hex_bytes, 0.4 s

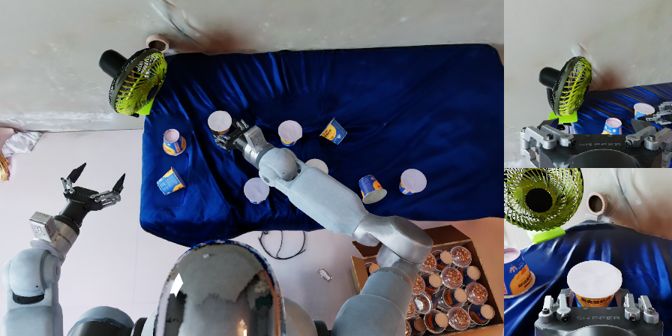R -92 1127 643, -56 47 68, 77 0 63, 58. L -355 950 421, 27 31 91, 96 -2 -28, 104. Camera 1159, 0 91 41, 100 0 0

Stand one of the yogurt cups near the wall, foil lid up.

8208017F780981E805BE0800800800800800800000
